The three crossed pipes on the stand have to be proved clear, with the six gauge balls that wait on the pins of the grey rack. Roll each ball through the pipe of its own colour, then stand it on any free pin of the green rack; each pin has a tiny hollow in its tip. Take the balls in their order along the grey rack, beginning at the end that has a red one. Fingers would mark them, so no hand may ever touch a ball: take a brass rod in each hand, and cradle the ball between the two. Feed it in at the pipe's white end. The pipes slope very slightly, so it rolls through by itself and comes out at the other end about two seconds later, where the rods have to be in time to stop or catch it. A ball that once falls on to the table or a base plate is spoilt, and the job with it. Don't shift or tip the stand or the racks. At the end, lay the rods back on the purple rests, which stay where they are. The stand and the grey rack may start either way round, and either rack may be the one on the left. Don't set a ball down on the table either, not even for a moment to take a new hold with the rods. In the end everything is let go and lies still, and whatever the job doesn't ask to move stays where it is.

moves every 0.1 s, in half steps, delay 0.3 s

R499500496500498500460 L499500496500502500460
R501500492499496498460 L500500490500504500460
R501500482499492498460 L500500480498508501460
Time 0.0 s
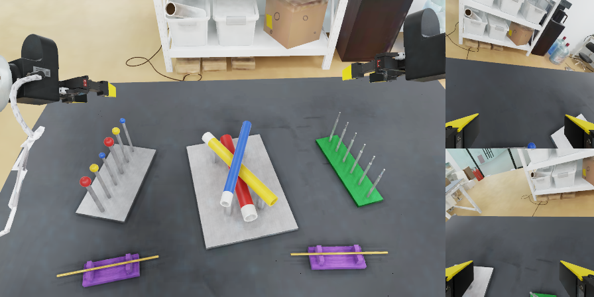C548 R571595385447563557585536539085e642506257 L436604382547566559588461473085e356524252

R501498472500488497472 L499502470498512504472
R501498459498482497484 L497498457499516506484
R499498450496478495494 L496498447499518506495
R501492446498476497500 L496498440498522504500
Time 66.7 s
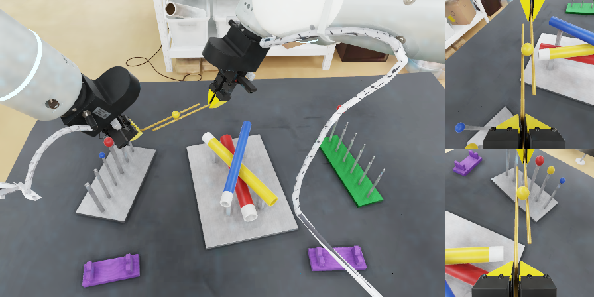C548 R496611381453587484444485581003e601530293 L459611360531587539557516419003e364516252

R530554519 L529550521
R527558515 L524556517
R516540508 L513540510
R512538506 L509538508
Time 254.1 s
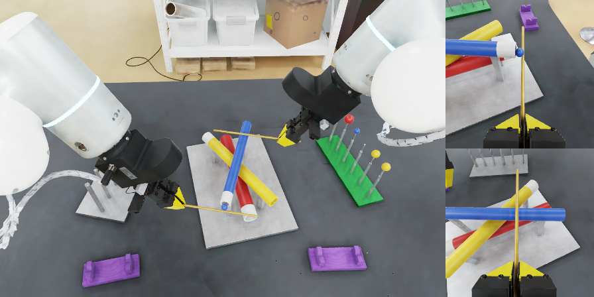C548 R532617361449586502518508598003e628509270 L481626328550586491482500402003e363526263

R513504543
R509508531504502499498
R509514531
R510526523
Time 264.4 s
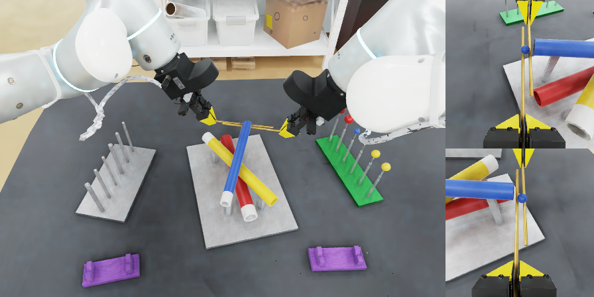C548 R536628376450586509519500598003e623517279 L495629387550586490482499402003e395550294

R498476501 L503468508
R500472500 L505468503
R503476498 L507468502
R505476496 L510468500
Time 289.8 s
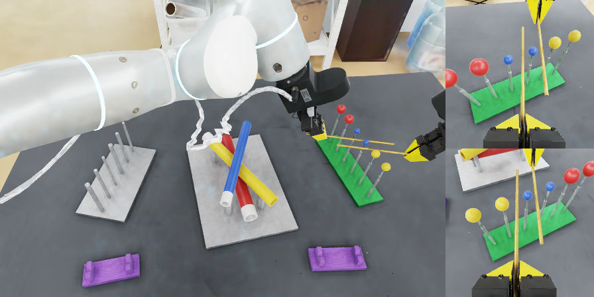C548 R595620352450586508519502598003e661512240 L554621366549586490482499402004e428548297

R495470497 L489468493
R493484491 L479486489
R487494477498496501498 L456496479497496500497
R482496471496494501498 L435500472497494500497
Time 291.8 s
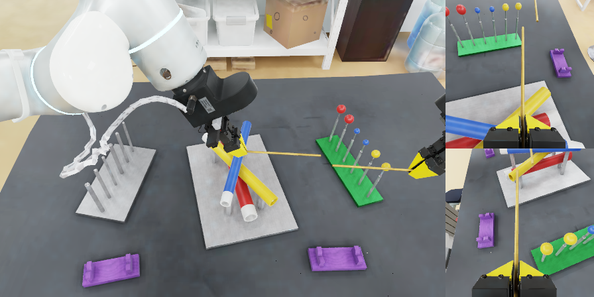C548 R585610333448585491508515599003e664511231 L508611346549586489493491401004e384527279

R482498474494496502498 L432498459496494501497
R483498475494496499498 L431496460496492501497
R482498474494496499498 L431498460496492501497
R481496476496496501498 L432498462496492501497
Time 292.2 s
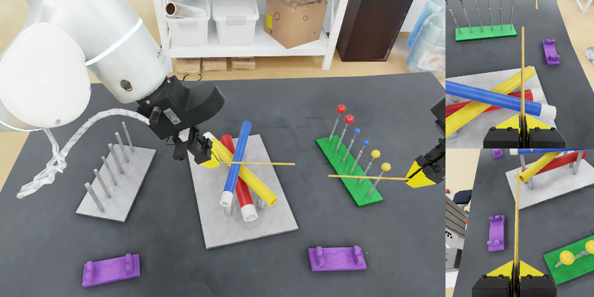C548 R582610328448584486505520598003e664511231 L496611339550586488497489401004e374523270

R483498475496496501498 L434498461497492500497
R483498475494498499498 L432498459496492498497
R482498474493498501498 L430500456494492499497
R482498474494498502498 L431500458496490501497
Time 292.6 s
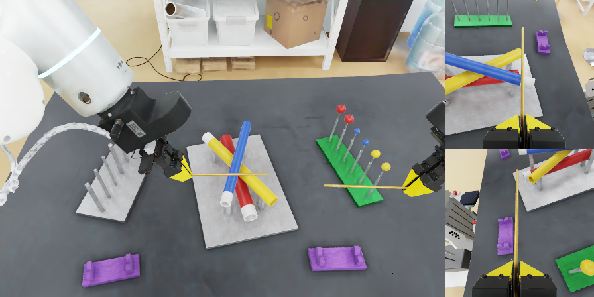C548 R579610323449584482504523597003e664510230 L483610332550586488501486401004e367519259

R483498475494498499498 L433498456496490501497
R483498475494496499498 L433498456497492500497
R479498476496496501498 L431500455497492500497
R480500478494498499498 L431500455494490499497
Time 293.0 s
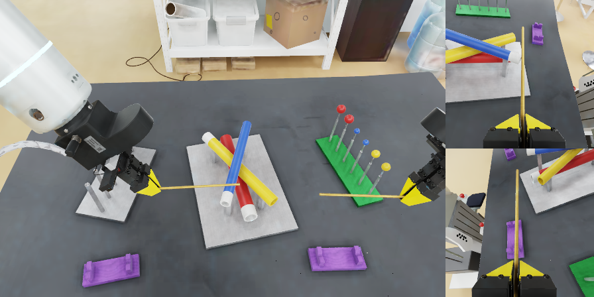C548 R577610319448583478503528596003e663510230 L471610325551585489506483402004e360515247

R481502476494496499498 L434498455494490499497
R481502476493496501498 L434500458496492501497
R481504476493496501498 L434502455496492501497
R483520478494496499498 L438516457497492500497
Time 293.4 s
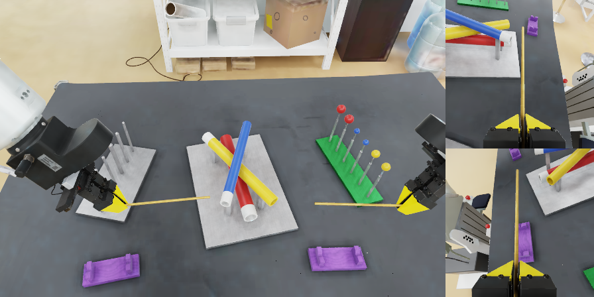C548 R574610315449582474502531595003e663510230 L458610316552585489511481402004e357511233

R486534478494496499498 L439530459496492498497
R491532482494496499498 L458526467494494499497
R493542485494496499498 L466536473496494501497
R491550489 L469546473499496498497
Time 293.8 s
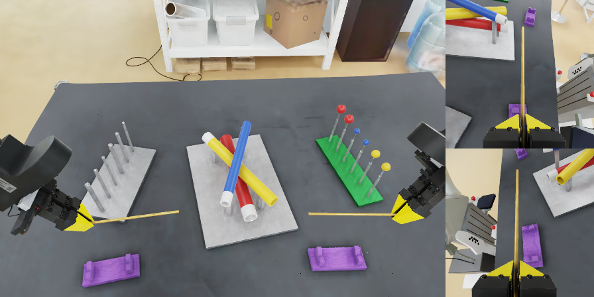C548 R571612311449581470500535594003e662510232 L446612309552585490514479403004e355508221

R492556483494498499498 L468552469496496498497
R496536485 L481532479496496501497
R498532491 L490526487
R498532497 L494528492
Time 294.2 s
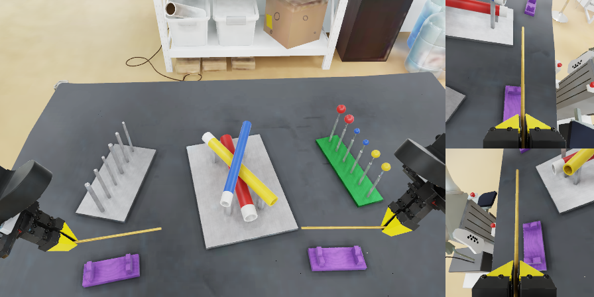C548 R569620309449580468499536593003e660510236 L439620304553584490517478404004e355508217

R499536493 L496532488
R499532493 L497528490496498498497
R499526496 L498524491
R499518496 L499518493
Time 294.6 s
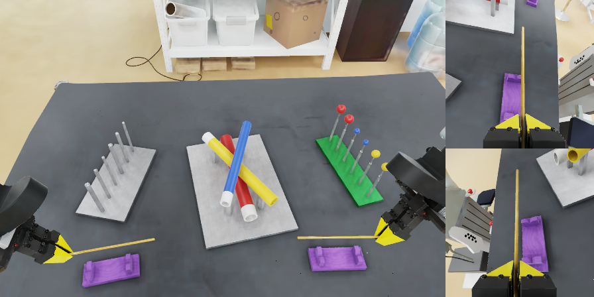C548 R568625309449580467498537593003e659510240 L436625302553584490519477404004e354508217

R500516497 L503514495
R502514499 L503512498
R500514497 L503512498
R500514497 L502512499
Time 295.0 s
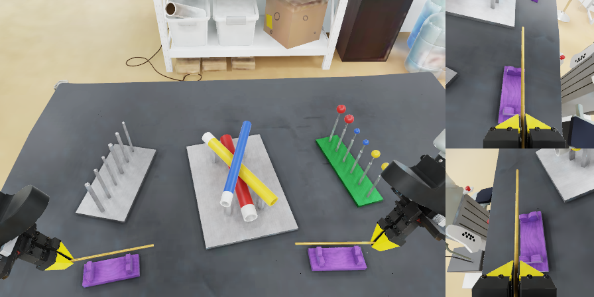C548 R568629308449580467498538593003e658510242 L435629302553584490519476405004e354509219

R500514497 L500512500
R502512499 L500508500
R502508499 L500504500
R502504499
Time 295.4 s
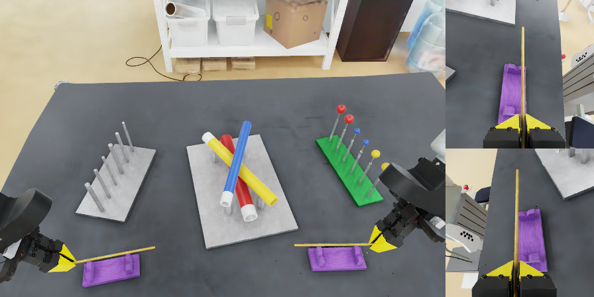C548 R568631308449580467498538593003e657510244 L435632301553584489519476405004e353510221

hold
hold
R500508497 L500506497
R500512497 L502510496
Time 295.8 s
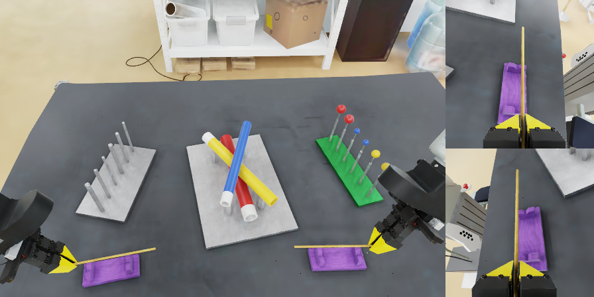C548 R568632308450580466498538593003e657510244 L435632301553584489519476405004e353510222

R501522494 L502520496
R500526497 L502526496
R501522494 L502520496
R499518496 L502516496
R499516498 L502514499
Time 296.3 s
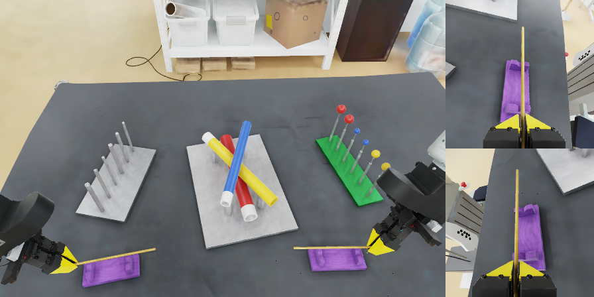C548 R568635308449580467498537593003e656511246 L435635302553584490519476405004e353511223

R500516497 L502516499
R500512497 L502512499
R500510497 L500510500
R500510500 L500510500
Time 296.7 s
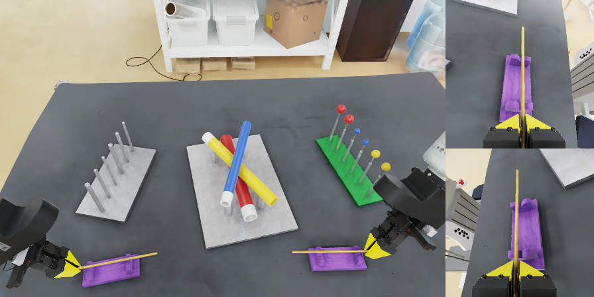C548 R568638308450580467498538593003e655511248 L435638301553584490519476405004e352513226

R502512499 L500510500
R500508500 L499508498
R500506500 L500506500
hold
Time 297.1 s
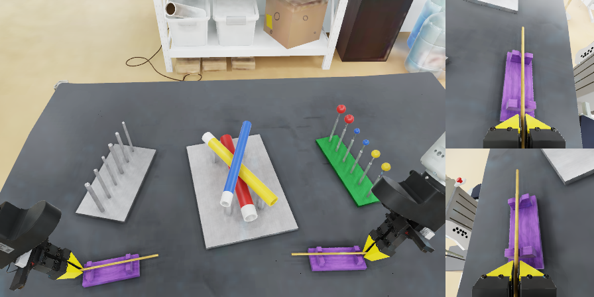C548 R568640308450580467498538593003e655511249 L435640301553584489519476405004e352514227

hold
hold
hold
R501500502497500500522 L500500500500500500521
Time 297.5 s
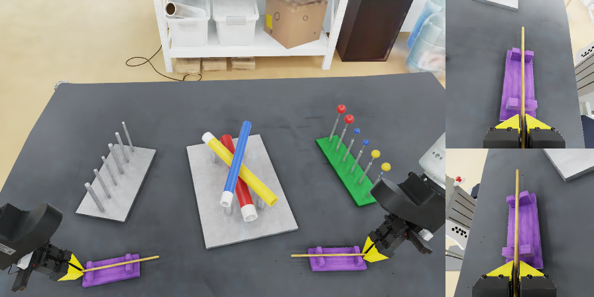C548 R568641308450580466498538592003e654512250 L435641301553584489519476405004e352514228

R501500502497500500522 L500500500500500500521
R500500503500500500516 L500500500500500500515
hold
hold
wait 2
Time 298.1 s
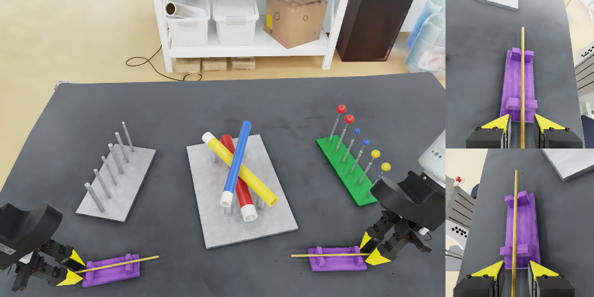C548 R568641308450579466498538592023e654512251 L435641301553584489519476405023e352514228

R498490501 L500490503
R497480505 L499482506
R496458508 L499462508
R496442511 L499446508
R496424511 L499426508
R496414511 L499414508
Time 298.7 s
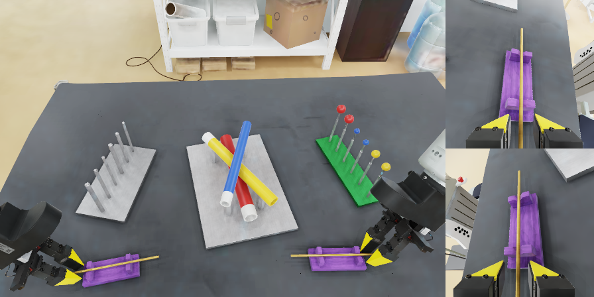C548 R568639308450579465498540592023e655511249 L435639301554584488519475405023e352513226

R497420510507502502500 L500420510
R496430508507502502500 L499430508
R500454500 L501452502
R500470500 L500468500
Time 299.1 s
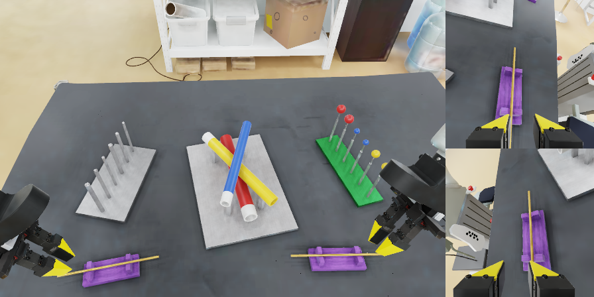C548 R568627308450579465498540592023e657510242 L435627301554584488519474405023e354509218

R500486500 L502484499
R498492501 L502492499
R498496501 L503496498
R498496501 L504496499
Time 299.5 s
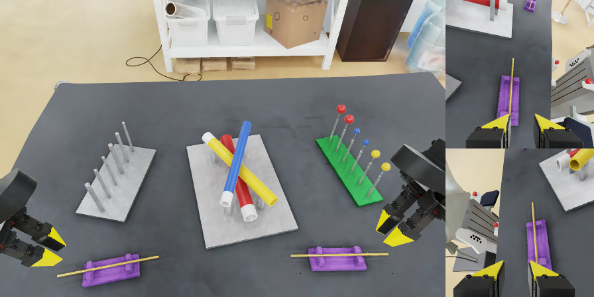C548 R568619308450580466499538592023e660509237 L435619302553584489519476405023e355507212

R498496501 L504496499
R498496501 L504496499
L503498498
hold
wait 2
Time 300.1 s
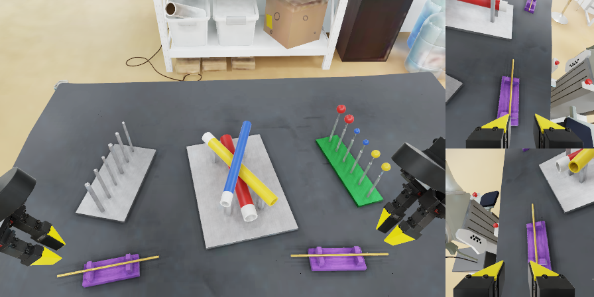C548 R568619308450580467499538593023e660509236 L435619302553584489519476405023e356506212

hold
hold
hold
hold
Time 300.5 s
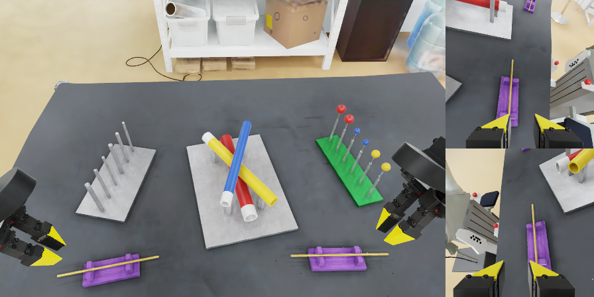C548 R568619308450580467499538593023e660509236 L435619301553584489519476405023e356506212

hold
hold
hold
hold
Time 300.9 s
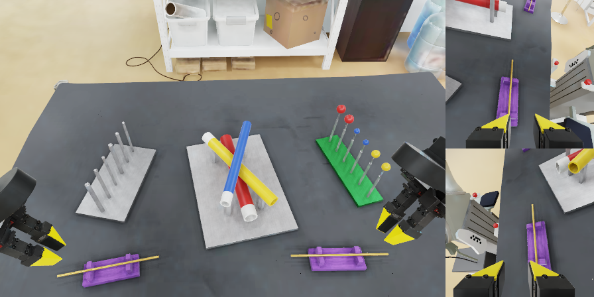C548 R568619308450580467499538593023e660509236 L435619301553584489519476405023e356506212

hold
hold
hold
hold
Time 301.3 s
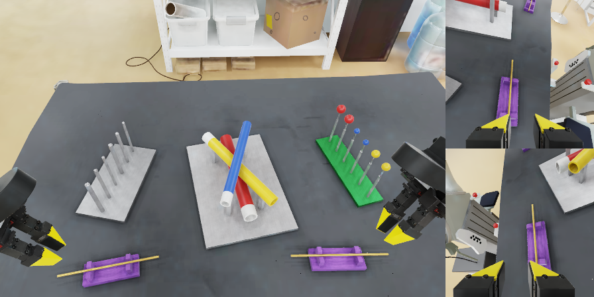C548 R568619308450580467499538593023e660509236 L435619301553584489519476405023e356506212

done
